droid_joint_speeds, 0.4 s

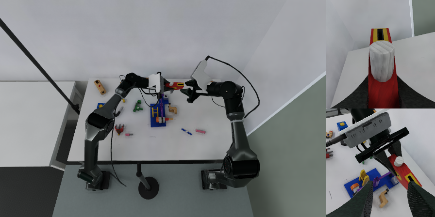R joints 4 82 -91 39 67 -62, 338 -146 372, 50 63 -60, 84 -52 14, 42. L joints -24 123 -113 -71 60 102, 431 -87 254, 13 -92 -38, -97 -3 -26, 22. Camera -120 -36 980, 50 -1 -87, 0 -100 1

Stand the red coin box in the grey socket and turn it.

[0.14, -0.13, 0.17, 0.16, -0.11, -0.03, 0.54, -0.01, -0.33, 0.41, -0.13, 0.03, 0.00, 1.00]
